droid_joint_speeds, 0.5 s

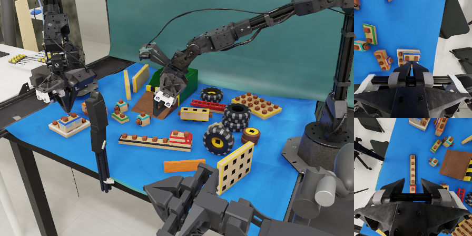R joints 18 6 19 1 35 -1, -139 -31 132, -15 47 -87, 95 32 0, 48. L joints -44 -1 33 0 58 -40, -217 252 86, -1 -1 -100, -100 8 1, 0. Camera -777 -448 546, 75 42 -51, 49 -87 0

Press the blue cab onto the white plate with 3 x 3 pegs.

[0.00, 0.00, 0.00, 0.00, 0.00, 0.00, 0.21, 0.02, 0.04, -0.01, -0.02, -0.01, 0.01, 1.00]
